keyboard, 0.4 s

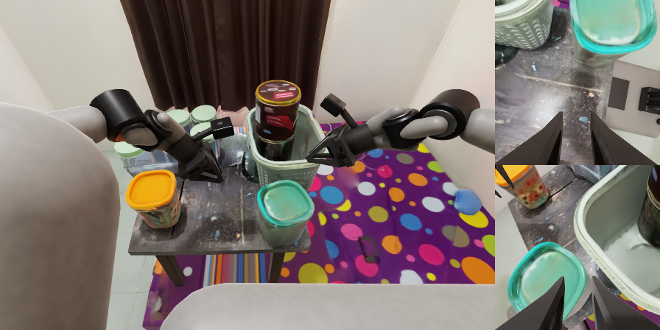R 148 392 407, -73 65 23, 49 25 84, 23. L -72 419 374, 56 83 4, 22 -10 -97, 23. Base. Camera 619, -1 72 70, 100 1 0

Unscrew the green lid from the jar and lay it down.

R> a11 r9 w2 i4 q5 j5 z19 L> a25 w45 i2 q6 z20
